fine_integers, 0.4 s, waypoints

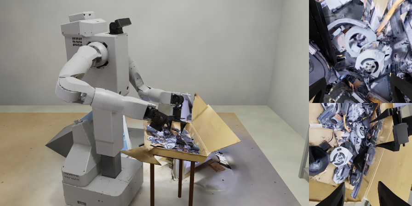R 501 -231 220, 9 72 -69, 35 62 70, 44. L 519 -15 97, 3 -31 -95, -98 17 -8, 85. Camera 961 -1655 914, -32 88 -34, 94 34 0
50086,-23126,21996,-5629,-27752,-12157,4366,51926,-1527,9696,18703,-22589,3877,8530

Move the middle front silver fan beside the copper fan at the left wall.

50061,-23087,21991,-5617,-27732,-12152,4374,50529,-1414,7790,16833,-24333,4203,8623
